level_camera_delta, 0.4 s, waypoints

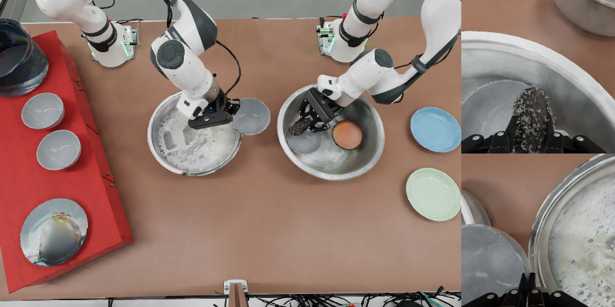R -9 826 415, 36 93 2, -93 36 -4, 5. L 259 941 434, -48 86 -19, -51 -10 85, 35. Camera 1046, -1 95 33, 100 1 0

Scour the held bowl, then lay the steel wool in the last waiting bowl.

R500500500500500500495 L510501476493499497465
